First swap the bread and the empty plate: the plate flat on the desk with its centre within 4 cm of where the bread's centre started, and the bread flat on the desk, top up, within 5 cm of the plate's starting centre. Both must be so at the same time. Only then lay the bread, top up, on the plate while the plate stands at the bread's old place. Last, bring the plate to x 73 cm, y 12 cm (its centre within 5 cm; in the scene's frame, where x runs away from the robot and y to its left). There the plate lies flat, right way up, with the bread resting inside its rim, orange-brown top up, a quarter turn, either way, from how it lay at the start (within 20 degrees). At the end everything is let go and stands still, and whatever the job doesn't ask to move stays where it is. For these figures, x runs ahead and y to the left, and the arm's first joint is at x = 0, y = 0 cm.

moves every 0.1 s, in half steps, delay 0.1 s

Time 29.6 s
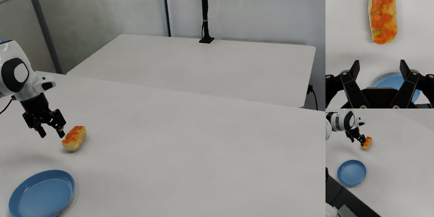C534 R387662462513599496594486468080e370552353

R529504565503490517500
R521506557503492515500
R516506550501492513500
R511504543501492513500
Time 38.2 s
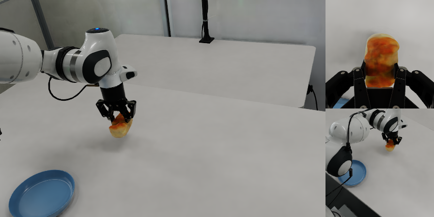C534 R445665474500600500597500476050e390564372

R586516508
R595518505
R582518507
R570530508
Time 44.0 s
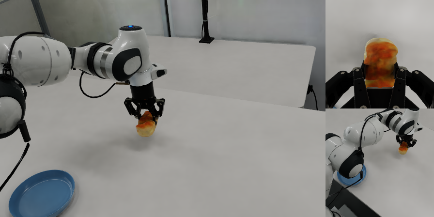C534 R467666474500600500597500477050e400572378

hold
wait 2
R479498483
R459498469
R437498450
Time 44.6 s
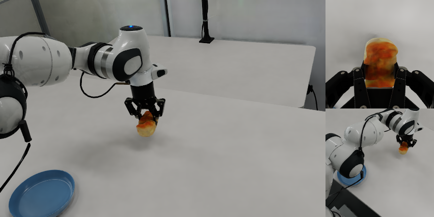C534 R467666474500600500597500477050e399571378

R420494434
R415490427
R410490422503504496500
R406492419503504495500
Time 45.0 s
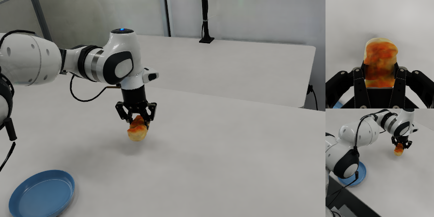C534 R458666468498600498598501479050e395566373

R405494417505504495500
R428498434505504495500
R428498432505504495500
R425498429505504495500
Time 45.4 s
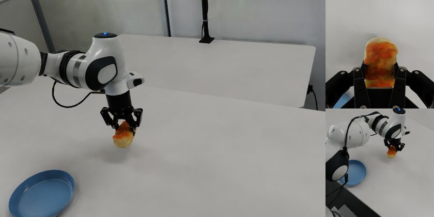C534 R448665460498600498598502479050e388559365

R415500425505504495500
R431498441505504495500
R427498438505504495500
R424498435505504495500
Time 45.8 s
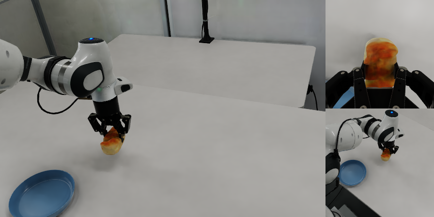C534 R439665453498600498598502479050e383555358

R415500427505506495500
R433500441505506495500
R429498438506504493500
R426498434506504493500
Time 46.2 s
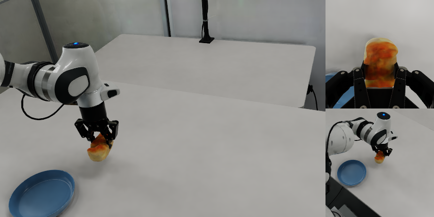C534 R429664446498600497598502479050e378552350

R417500428506504493500
R435502439506504493500
R433500437506504493500
R430502434505504495500
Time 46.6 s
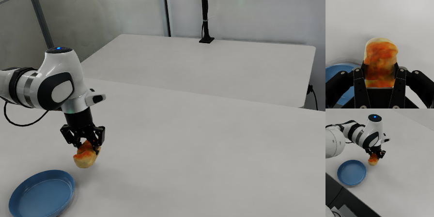C534 R420664439498600497598501479050e372550342

R421502428507504495500
R437504442507504495500
R433502439508506493500
R430502434508506493500
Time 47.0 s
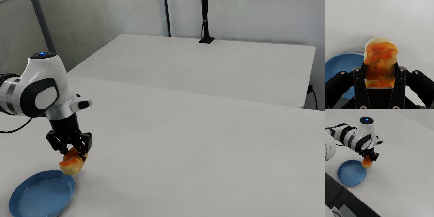C534 R411663432498600497598502479050e367549334

R421504428505506495500
R439506440505504495500
R438510436505504495500
R433514431505506495500
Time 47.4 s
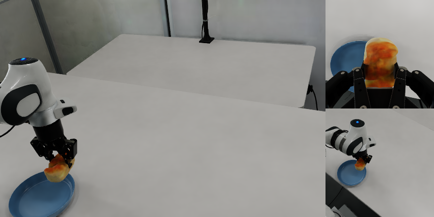C534 R402663426498600498598502480050e362550324

R428520426505506495500
R442516437504506493500
R456528444504506493500
R469538453503506495500
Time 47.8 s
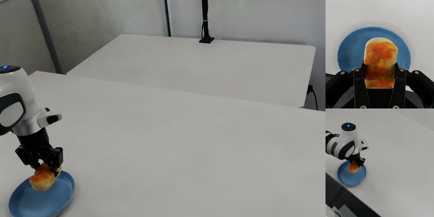C534 R392664419498600498598502480050e359551316

R476546460503506495500
R482548468505506495500
R485544474505506495500
R490532480505506495500
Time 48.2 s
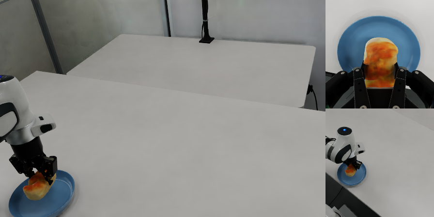C534 R389669415498600497598502479050e357552313

R495528485506506493500
R497528487506504493500
R499532487506504493500
R499534487505504495500
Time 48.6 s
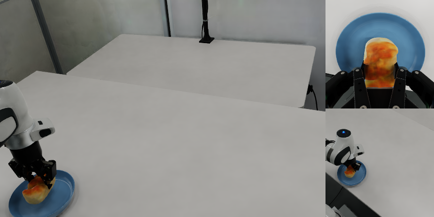C534 R388671414498600498598502479050e357552313

R500536488505506495500
R500532490505506495500
R500526490503506495530
R500522492503504495530
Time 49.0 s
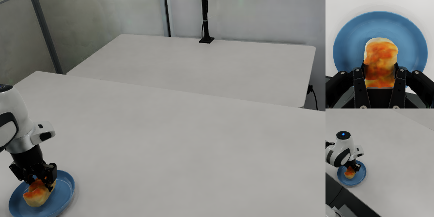C534 R388673414498600499598501479051e358552314

R500518492503504495529
R500518492503504495516
R500516492503504495500
R500516490503504496500
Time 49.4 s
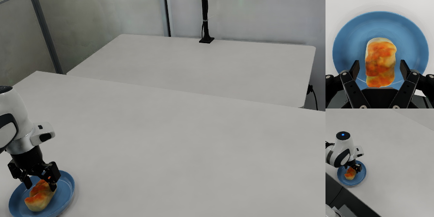C534 R387674414499600499598501479081e358552314

R502510490
R506504493
R505498497
R504494499
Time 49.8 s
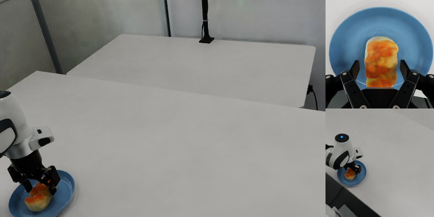C534 R387677413500600500597500477081e357552314

R504494499
R502496498
hold
hold
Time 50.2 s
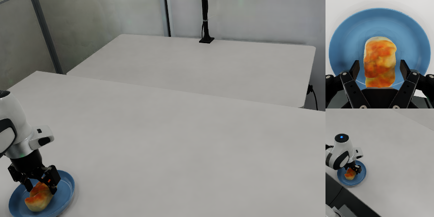C534 R388676413500600501597500477081e357552313

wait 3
R500472500
R500444500
R480420508494504489500
R462404517492510480500
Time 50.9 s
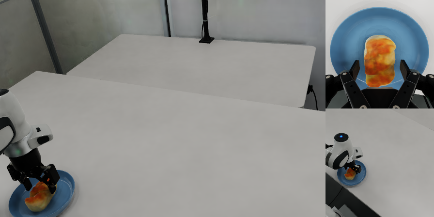C534 R387673413501600500597499477081e355553311

R439422528488514469460
R426448534487516465460
R436472532488514471460
R436488532487514473467
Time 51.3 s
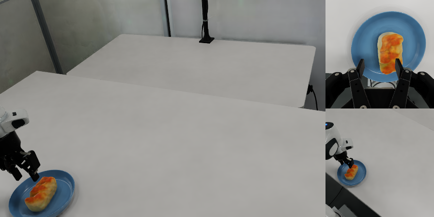C534 R378663416515599496595485471056e350555308

R442494535486514477482
R445496538486512479492
R454498535487510483500
R462502533489510485500
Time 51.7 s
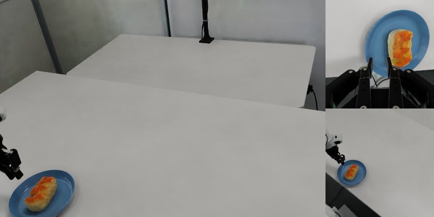C534 R369662418527596492590472467030e348554312

R470504528490510488500
R474506525490508490500
R479504524492506490500
R481502523491506492500
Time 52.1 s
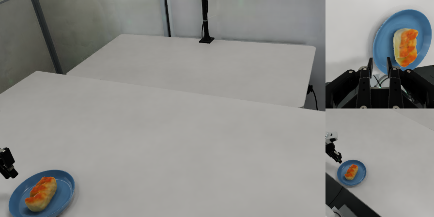C534 R364663421533594488586465464030e349552319

R481502523493506492500
R481502521493506492500
R481502521493506492500
R486500518495504495500
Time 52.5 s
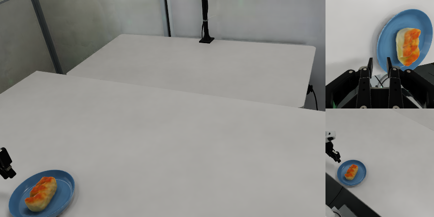C534 R362665422537592486584461463030e349552324

R490498516495502497500
R495496515
R497494514
R496494511
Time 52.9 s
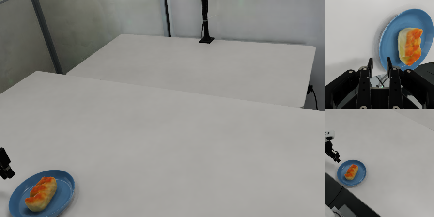C534 R361665423538591484583459463030e350551326

R496494511
R496494509
R496498507
R499500504
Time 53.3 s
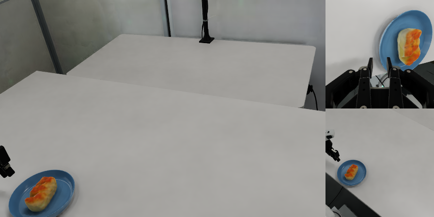C534 R360664424538591483583458463030e351551328

hold
hold
hold
hold
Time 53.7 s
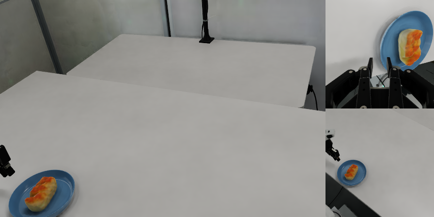C534 R360665424538591482583458463030e352551330

hold
R509518494
R519536490
R528560485
R531576486
R522566490
R518556493
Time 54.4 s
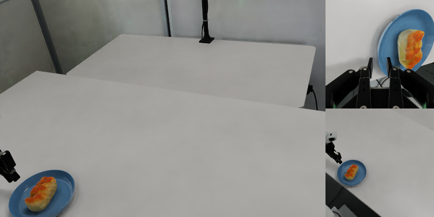C534 R364670422539590481582457463030e352551332

R513548495
R509536498505498503470
R504526499505498503470
R502518500506500501472
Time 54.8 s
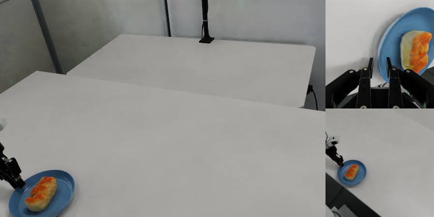C534 R366676421538590481582457463021e354550334

R502514502506500501487
R502512502
R502512502
R502512500
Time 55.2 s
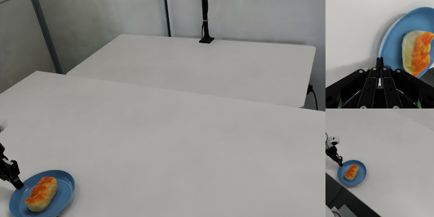C534 R366676421538590481582457463003e354550334

R502510500
R502510498
R500510498
R501510496
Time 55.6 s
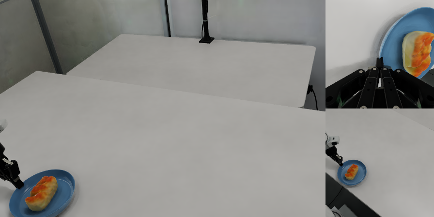C534 R366676422538591482582458462003e353550334

R501490496
R501468496
R501458496
R501448496
R497454493
R496464489
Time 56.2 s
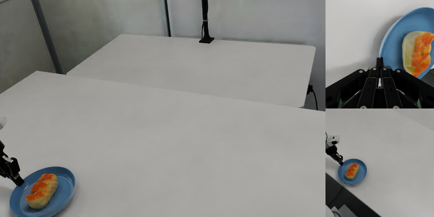C534 R367674423539591484582458461003e353550332

R494472489493498503498
R493478486493498503498
R493480486493498503498
R492480488493498503498
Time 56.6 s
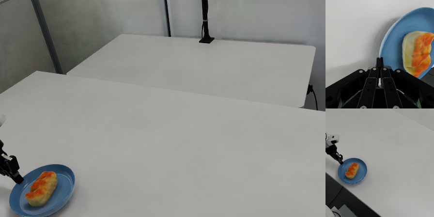C534 R367672423539591485582458461003e352551330

R493480492
R496484497
R498492500
hold
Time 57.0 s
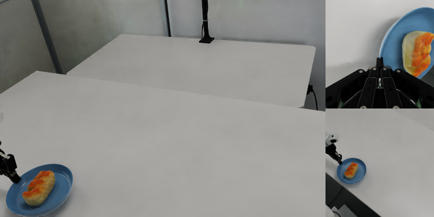C534 R366670421538591483583458463003e351551328

hold
hold
hold
hold
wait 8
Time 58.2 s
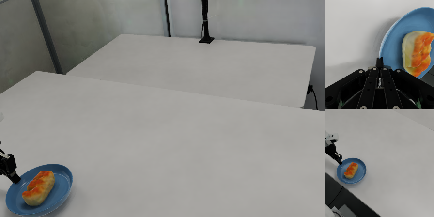C534 R366670421538591482583458463003e352551329

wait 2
R516500522502492500498
R530498541502484500498
R548498565502474500498
R557502581500468500498
R553504580500468502498
R552506584500468502498
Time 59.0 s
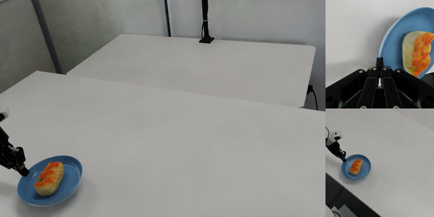C534 R372669428540591487586458472003e354550332

R552506586500466502498
R550506584500466502498
R550504586500464502498
R551504588502464502498
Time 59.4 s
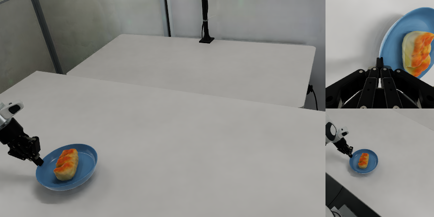C534 R381669439541591493589458485003e359550340

R548504585502464500498
R549504588502464500498
R549504590500462500498
R545504587500464502498
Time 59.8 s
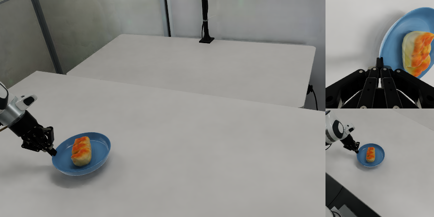C534 R389669450542591499591458499003e364551346

R547504589502464502498
R548504592502462502498
R545502589502464500498
R544502591502464500498
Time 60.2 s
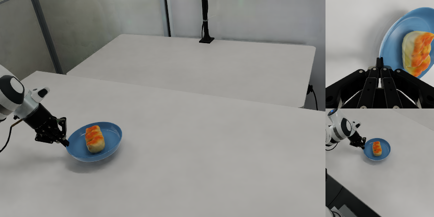C534 R397669461542591505590458514003e370552353

R546502593502462500498
R542502591502462502498
R544504593502462502498
R546506595504462501498
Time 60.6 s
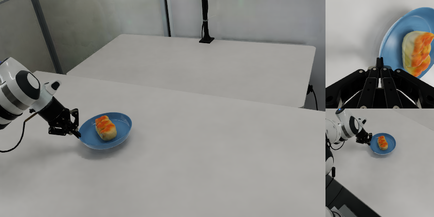C534 R406669472540591511587459528003e376554359

R542506592504462501498
R534516583504466501498
R526522573504468501498
R516524562504472501498
